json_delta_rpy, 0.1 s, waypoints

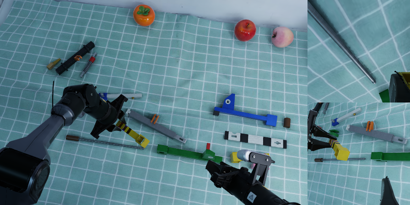R 209 -125 214, 54 55 -64, 11 -80 -59, 35. L 331 160 82, 5 -35 -93, 85 -48 22, 18. Camera -5 3 1022, 41 6 -91, 15 -99 0

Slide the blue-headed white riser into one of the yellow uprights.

{"right": {"position": {"x": 3.0, "y": 79.5, "z": 4.8}, "rotation": {"roll": 6.9, "pitch": 12.2, "yaw": 6.9}, "grip": 0.34}, "left": {"position": {"x": -26.8, "y": -88.1, "z": 53.0}, "rotation": {"roll": -11.0, "pitch": -11.5, "yaw": -16.3}, "grip": 0.00}}
